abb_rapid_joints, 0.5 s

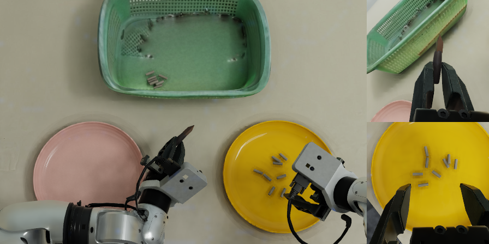R joints -21 -82 31 -8 43 30 49, 268 -191 67, 28 51 -81, 88 -48 -1, 59. L joints -45 35 -79 -26 -54 40 71, 306 19 73, 93 -19 -30, -34 -73 -59, 11. Camera 81 -18 927, 30 3 -95, 11 -99 0
T_ROB_R: MoveAbsJ [-20.7,-82.0,31.2,-7.7,43.2,29.7,49.3], vmax, fine, tool0;
T_ROB_R: g_MoveTo 59.4;
T_ROB_L: MoveAbsJ [-45.4,34.7,-78.8,-26.4,-53.8,39.6,71.1], vmax, fine, tool0;
T_ROB_L: g_MoveTo 11.0;

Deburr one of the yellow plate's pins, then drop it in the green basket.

T_ROB_R: MoveAbsJ [-22.0,-80.3,32.4,-6.8,41.5,29.5,50.2], vmax, fine, tool0;
T_ROB_R: g_MoveTo 19.5;
T_ROB_L: MoveAbsJ [-59.4,50.7,-106.4,-28.9,-14.1,32.8,60.5], vmax, fine, tool0;
T_ROB_L: g_MoveTo 0.0;
